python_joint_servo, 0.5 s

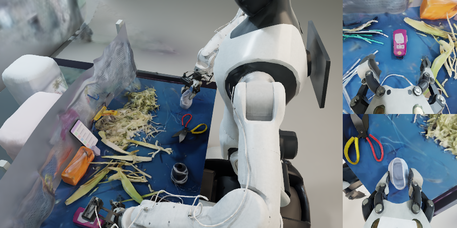R joints -108 -6 67 -122 -45 -8 17, 262 -238 74, 34 50 -79, 83 -56 0, 48. L joints 92 -15 -62 -88 16 -1 -2, 430 506 108, 76 -7 -64, -9 -100 0, 109. Camera 123 721 968, 16 -66 -73, -97 -23 0
right.servo_j([-1.893, -0.113, 1.164, -2.123, -0.783, -0.136, 0.300])
right.gripper.move(0.048)
left.servo_j([1.602, -0.262, -1.090, -1.528, 0.272, -0.021, -0.041])
left.gripper.move(0.109)

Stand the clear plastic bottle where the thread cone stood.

right.servo_j([-1.888, -0.118, 1.163, -2.119, -0.782, -0.141, 0.301])
right.gripper.move(0.088)
left.gripper.move(0.110)
